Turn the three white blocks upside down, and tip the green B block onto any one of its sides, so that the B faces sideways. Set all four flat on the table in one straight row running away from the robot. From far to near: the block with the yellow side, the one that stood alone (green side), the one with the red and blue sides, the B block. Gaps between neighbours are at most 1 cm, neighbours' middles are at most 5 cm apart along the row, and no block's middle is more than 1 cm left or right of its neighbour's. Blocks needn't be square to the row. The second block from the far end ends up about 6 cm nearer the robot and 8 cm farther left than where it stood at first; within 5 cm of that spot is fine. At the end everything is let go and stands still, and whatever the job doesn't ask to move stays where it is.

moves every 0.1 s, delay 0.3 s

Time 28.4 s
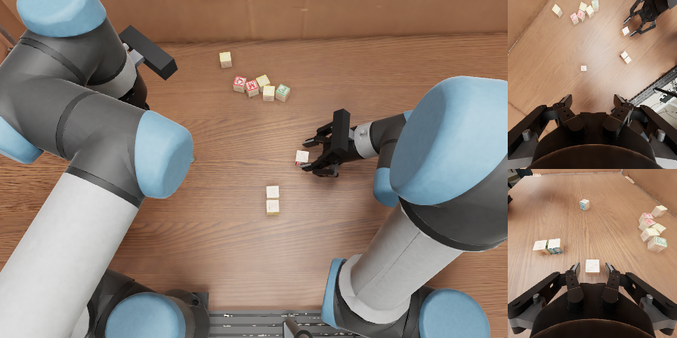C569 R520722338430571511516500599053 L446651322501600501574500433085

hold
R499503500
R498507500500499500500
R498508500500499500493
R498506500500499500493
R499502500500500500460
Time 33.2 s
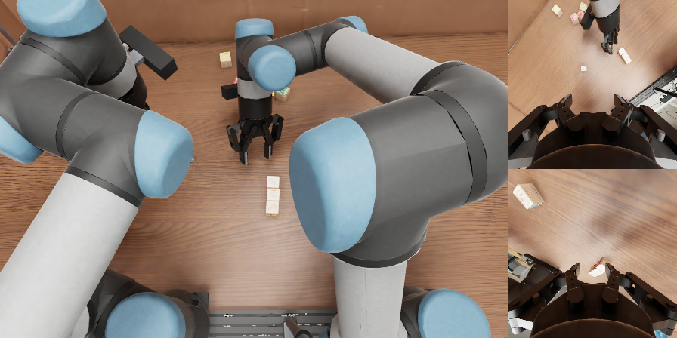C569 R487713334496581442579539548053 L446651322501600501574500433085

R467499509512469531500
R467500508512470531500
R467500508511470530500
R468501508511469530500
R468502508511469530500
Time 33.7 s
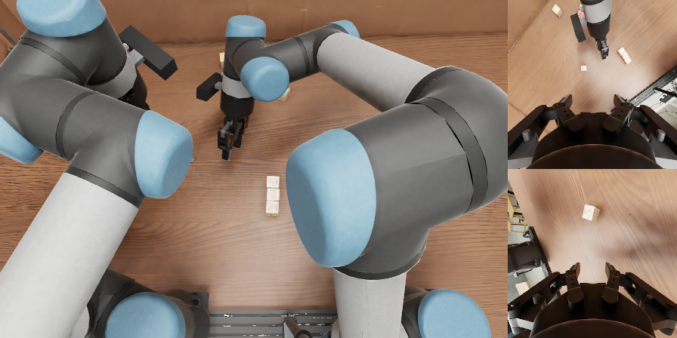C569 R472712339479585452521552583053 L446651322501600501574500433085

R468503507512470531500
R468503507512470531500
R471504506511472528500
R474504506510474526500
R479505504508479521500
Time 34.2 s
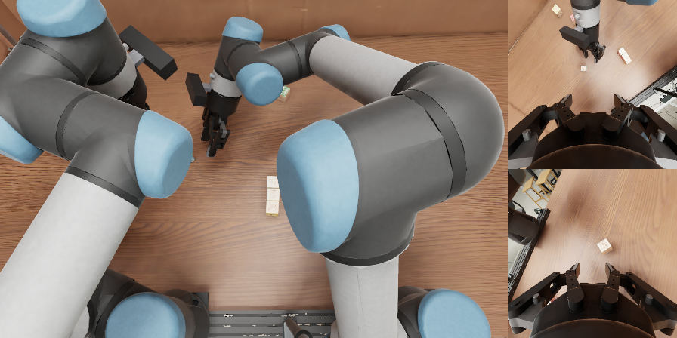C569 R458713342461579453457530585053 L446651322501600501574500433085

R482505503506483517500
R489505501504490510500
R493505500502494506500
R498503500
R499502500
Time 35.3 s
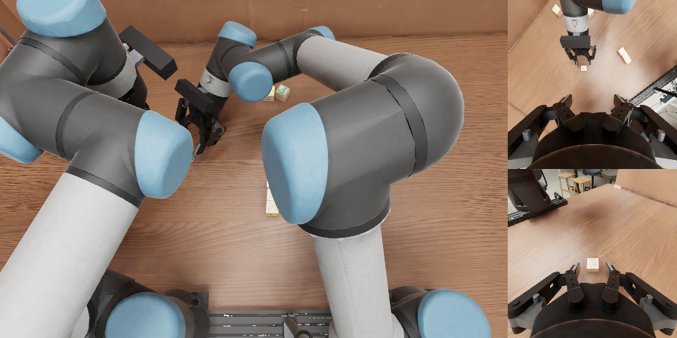C569 R448717344452571448426499567053 L446651322501600501574500433085

R495515494500500499493
R497511495500500499493
R499504498500500500460
R500502498499500500460
R500499499499500500460
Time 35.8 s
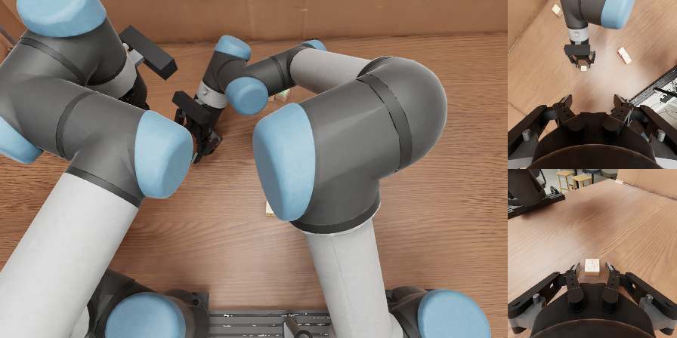C569 R445724341453571448426500567046 L446651322501600501574500433085

R501499499500500500471
R501495500500501499472
R501492500501502498472
R506485501502506491472
R512480502503509485490
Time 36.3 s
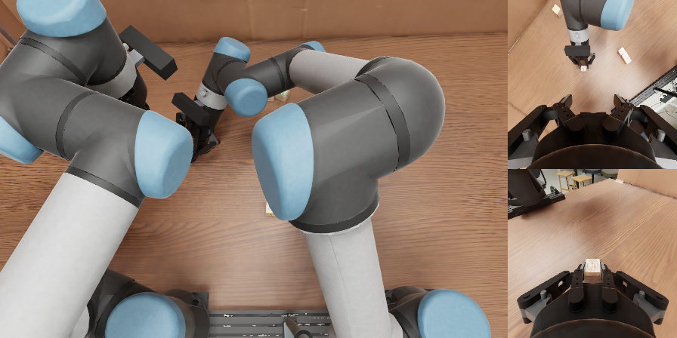C569 R445724341453571448426500567028 L446651322501600501574500433085

R522481504504515477490
R529486506505518472490
R534492506506521467490
R535494507506521465490
R536498506506522465490
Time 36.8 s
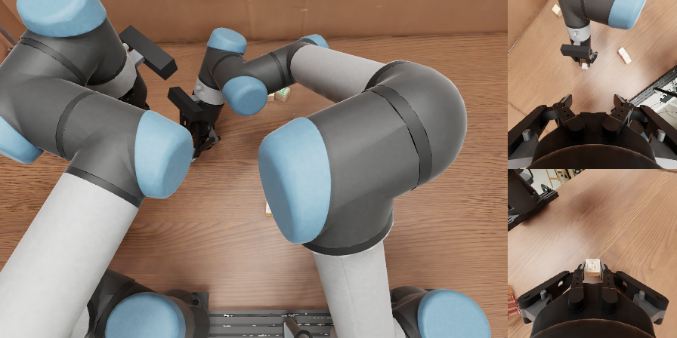C569 R452718342465584458441515579028 L446651322501600501574500433085

R536499507507522465490
R536500507507522465490
R536500508507522465490
R536503507506522465490
R536505507506522465490
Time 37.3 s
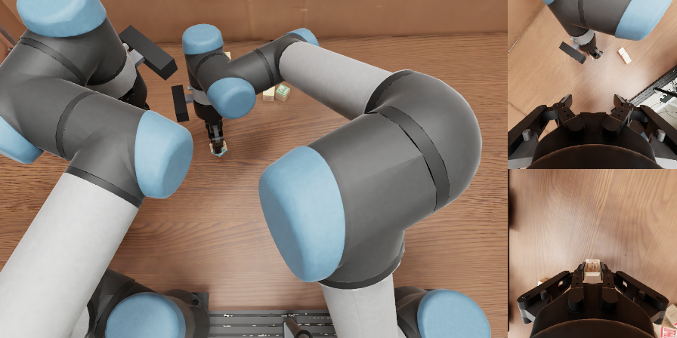C569 R469718345506596472485528595028 L446651322501600501574500433085

R534506507506522465490
R533507506506521466490
R529508504505518471490
R525508503505515475490
R516507501503510484490
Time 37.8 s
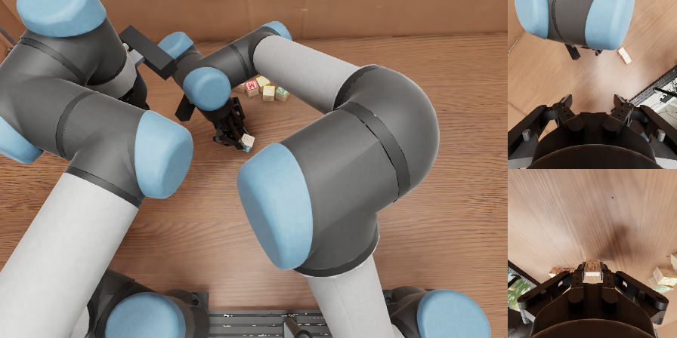C569 R485720349548583471532514594028 L446651322501600501574500433085

R511506501502506491490
R505503500500502497490
R503501501
hold
hold
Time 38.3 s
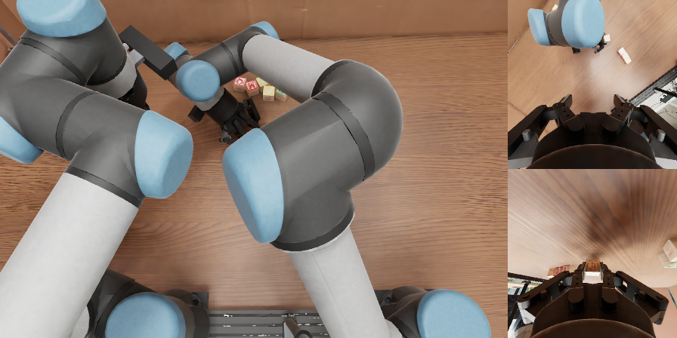C569 R492723349562571466548500588028 L446651322501600501574500433085

hold
R500503500
R500506500
R500507500
R500506500
R500504500
R500502500
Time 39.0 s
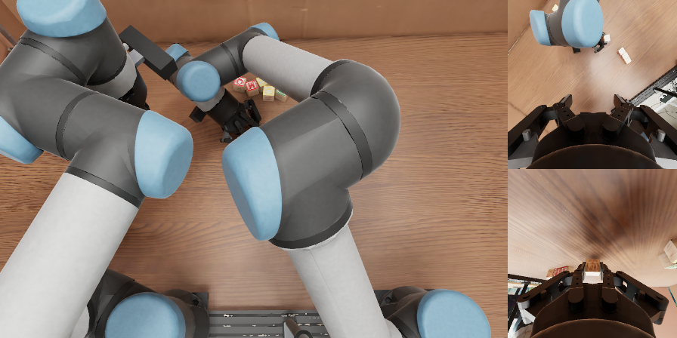C569 R493724349562570466548500588028 L446651322501600501574500433085

R500501500500500500525
R500500500501500500525
R501497499503500506525
R501494499506500511518
R501490499512500522505
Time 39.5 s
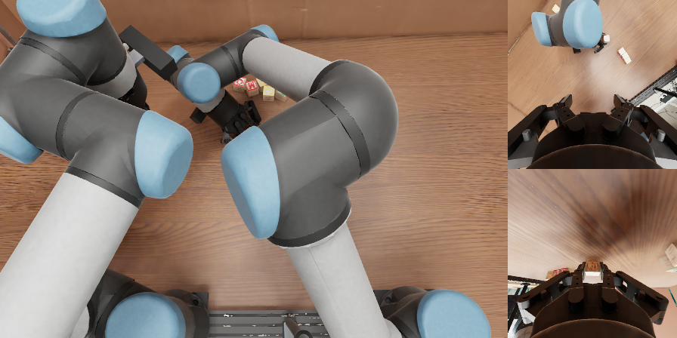C569 R492725349562570466548500588035 L446651322501600501574500433085

R501489500516500529500
R502489499520500536500
R503490499521500538500
R503492499522500539500
R503494500522500539500
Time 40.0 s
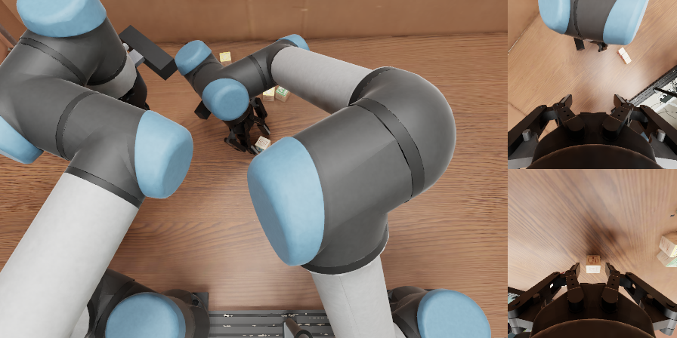C569 R493723349533592481548500588053 L446651322501600501574500433085

R503497499522500539500
R504498499521500539500
R504499499520499537500
R503501499520500535500
R502503499515500526500
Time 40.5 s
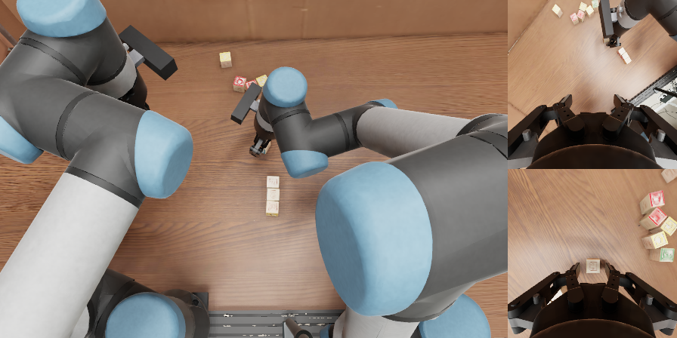C569 R494721348472595516548500587053 L446651322501600501574500433085

R501503499510500519500
R501501500505499509500
R501500499502500504500
hold
hold
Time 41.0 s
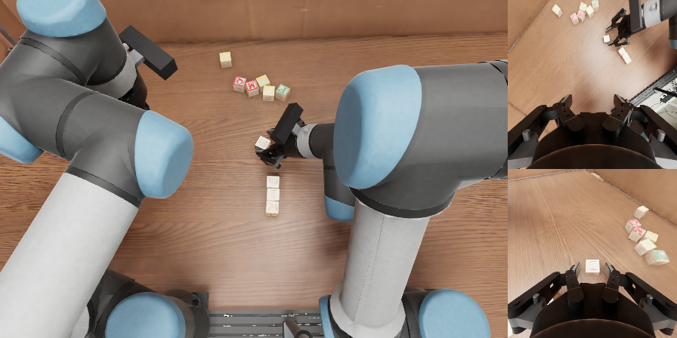C569 R495722348438571534548500588053 L446651322501600501574500433085

hold
hold
R498503501500501500500
R497507501500502500500
R498508501500502500493
R499506501500501500493
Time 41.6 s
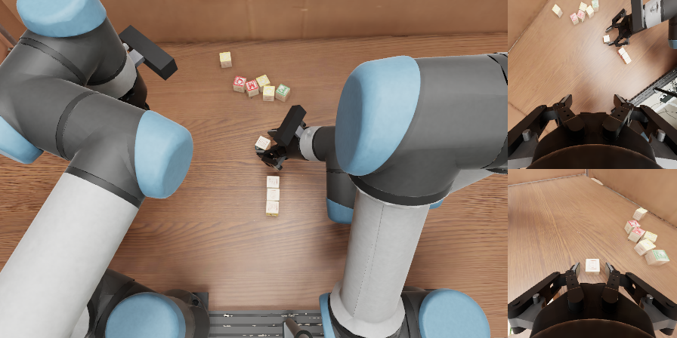C569 R496722348438571534549500587053 L446651322501600501574500433085

R499502501500500500460
R499500501500500500460
R500499500500500500460
R500498500500500500471
R500495500499501499472
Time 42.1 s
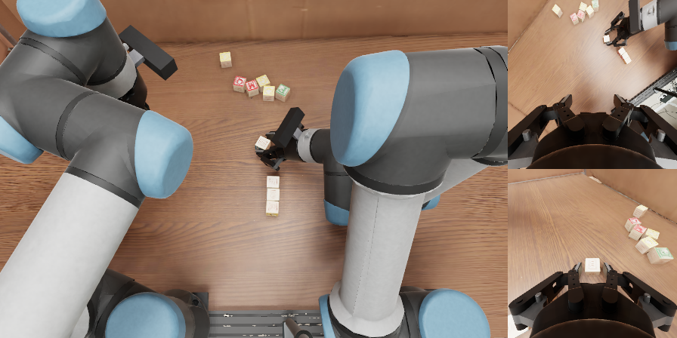C569 R495725348439571535550500587030 L446651322501600501574500433085

R500493500498501499472
R500490498492505495472
R501488495486508491490
R502487493477513486490
R503489491473516484490
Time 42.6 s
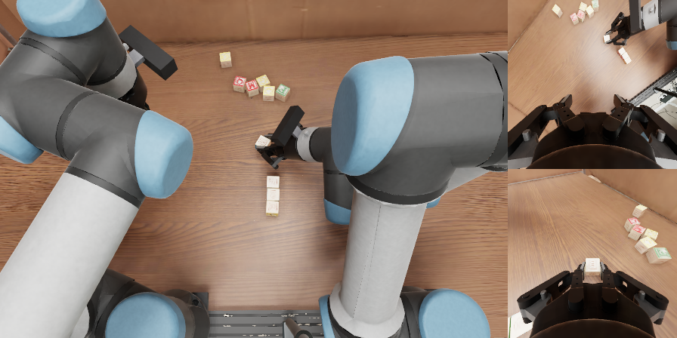C569 R495723347441573534552503585028 L446651322501600501574500433085

R503491490470518482490
R503493488469518481490
R504496488468518481490
R504497487468518481490
R504500488469518481490
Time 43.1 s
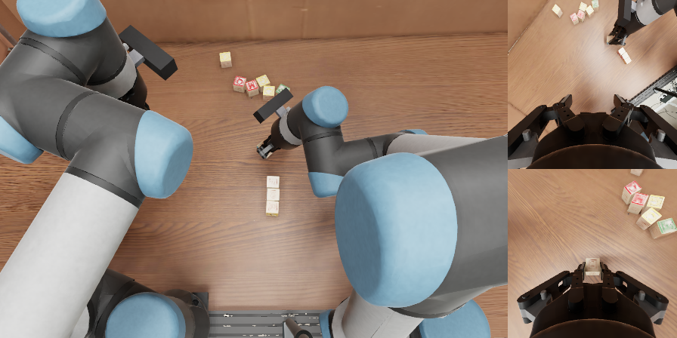C569 R497719343469595507574520564028 L446651322501600501574500433085

R504502488469518480490
R504505489468518480490
R504505490468518481490
R503507492471517483490
R503507494474515484490
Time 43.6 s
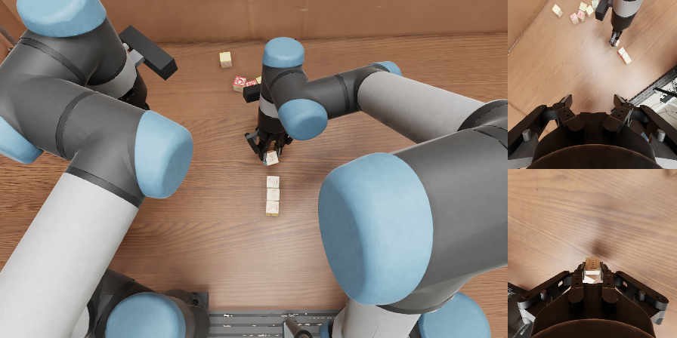C569 R499719337495592462594517528028 L446651322501600501574500433085

R501507497481511488490
R501505500486508492490
R500503501494504496490
R500502501497502499490
hold
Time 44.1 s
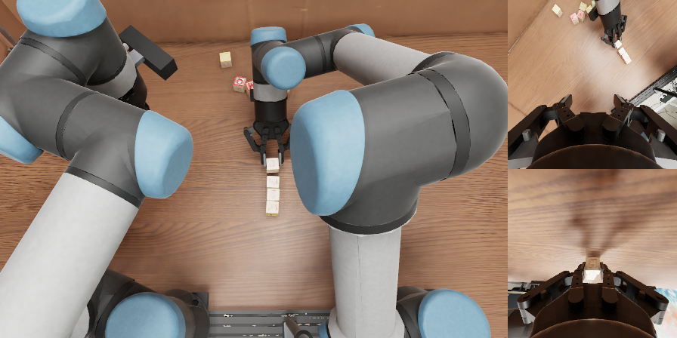C569 R500722334502572431600501504028 L446651322501600501574500433085

hold
hold
hold
R500502497
R500504493
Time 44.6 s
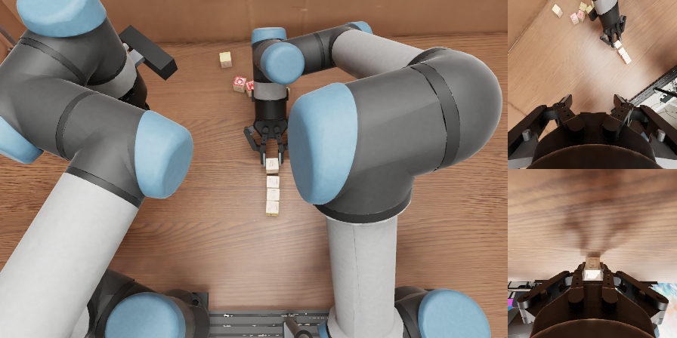C569 R500723334501570429600500502028 L446651322501600501574500433085

R500505492
R499505494
R499503497
R499501499
R499500499500500500525
R499500499500500500525
R501488502501500500525
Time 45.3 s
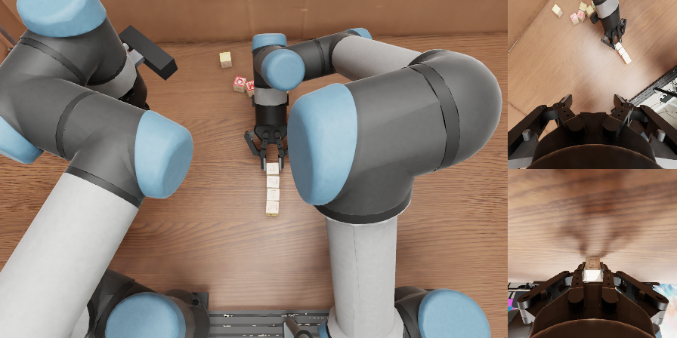C569 R500725332501570429600500502028 L446651322501600501574500433085

R502476505501500500518
R512460511506503499505
R520453515510506499500
R531451518515509499500
R536456518516510499500
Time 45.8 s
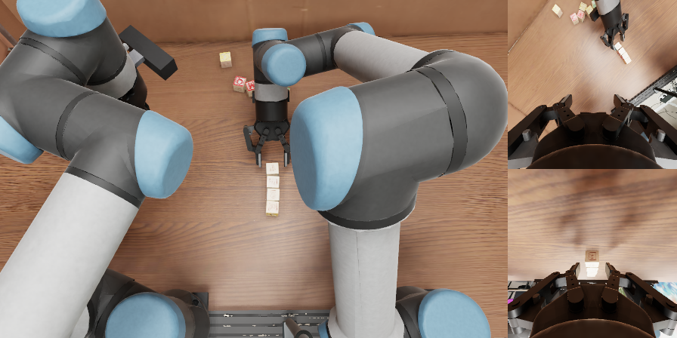C569 R501718333501572430600500501053 L446651322501600501574500433085

R534467515514510499500
R528476512512508499500
R515488507507505500500
R507495503503502500500
hold
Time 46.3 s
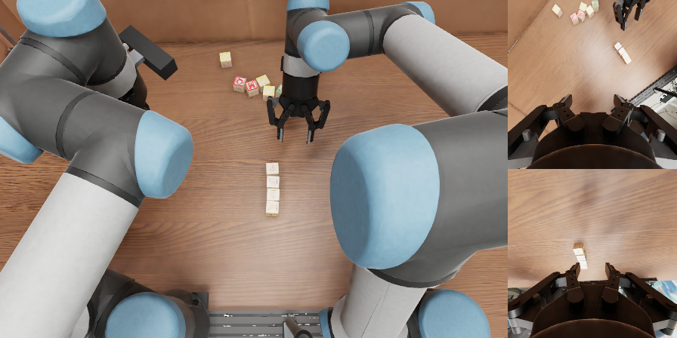C569 R515700341493585448599500486053 L446651322501600501574500433085

hold
hold
hold
hold
hold
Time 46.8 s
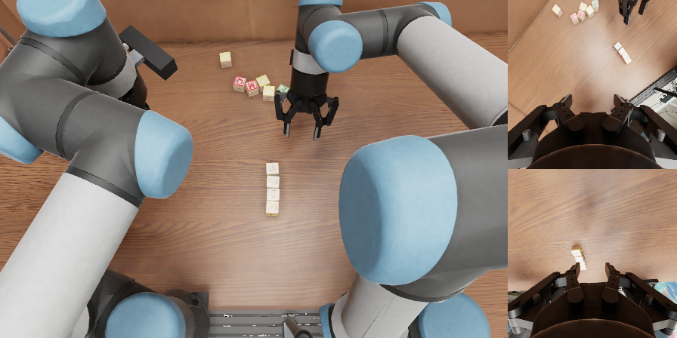C569 R517699341492586450599500485053 L446651322501600501574500433085

hold
hold
hold
hold
hold
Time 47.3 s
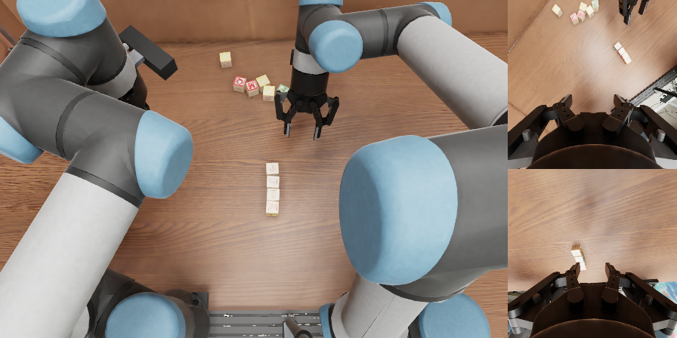C569 R517699341492586450599500485053 L446651322501600501574500433085

hold
hold
hold
hold
hold
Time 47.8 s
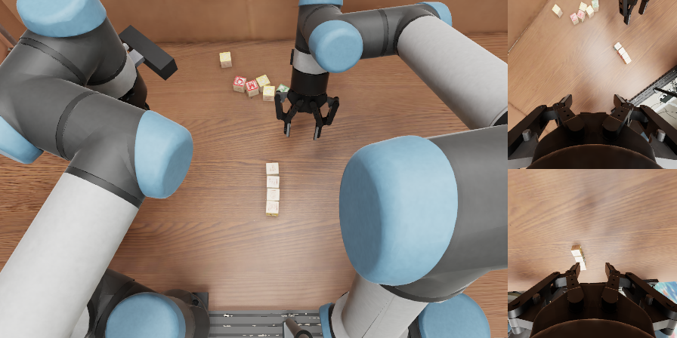C569 R517699341492586450599500485053 L446651322501600501574500433085

done
